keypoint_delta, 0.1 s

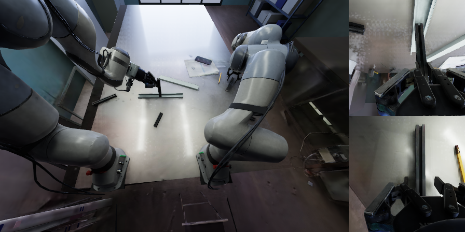R 511 685 736, -17 94 -30, -85 1 53, 61. L -99 573 564, 76 65 4, -5 0 100, 20. Camera 704, 2 87 49, 100 -3 0

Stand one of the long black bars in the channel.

R501498498497501504504500499 L501507503503498478501498518
